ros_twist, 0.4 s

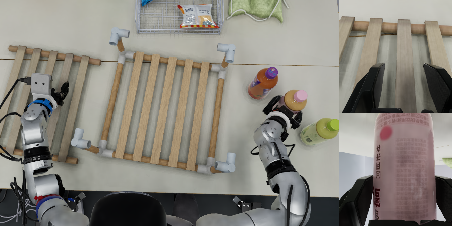R 341 -392 74, 65 -56 -52, 66 76 1, 62. L 414 281 47, 83 -11 -54, -13 -99 2, 46. Camera 75 -54 947, 26 0 -96, 1 -100 0

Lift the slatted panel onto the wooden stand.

right_twist: {linear: {x: -0.011, y: 0.011, z: 0.005}, angular: {x: 0.01, y: 0.03, z: 0.01}}
right_gripper: {position: 0.081}
left_twist: {linear: {x: 0.011, y: 0.001, z: -0.066}, angular: {x: 0.01, y: -0.05, z: 0.00}}
left_gripper: {position: 0.046}
